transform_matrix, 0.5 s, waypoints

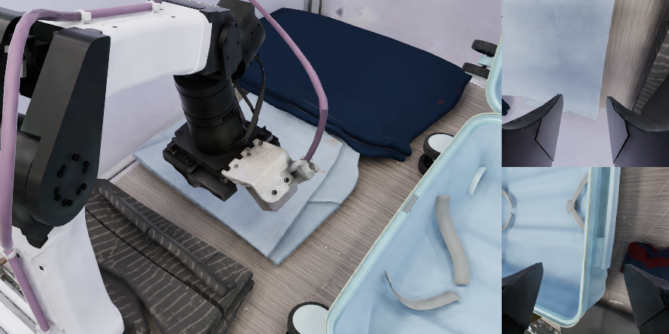R 306 -276 170, 65 47 -60, 13 -84 -52, 88. L 294 414 84, 15 -3 -99, -99 4 -15, 46. Camera -115 -12 698, 52 46 -72, 65 -76 -1
right matrix: 0.747 0.134 0.652 0.306 -0.259 -0.844 0.470 -0.276 0.613 -0.520 -0.595 0.170; gripper: 0.088
left matrix: -0.040 -0.987 0.153 0.294 -0.999 0.036 -0.025 0.414 0.019 -0.154 -0.988 0.084; gripper: 0.046

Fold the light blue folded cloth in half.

right matrix: 0.746 0.134 0.652 0.306 -0.259 -0.844 0.470 -0.276 0.614 -0.520 -0.595 0.170
left matrix: -0.042 -0.992 0.118 0.285 -0.999 0.041 -0.015 0.416 0.010 -0.119 -0.993 0.020
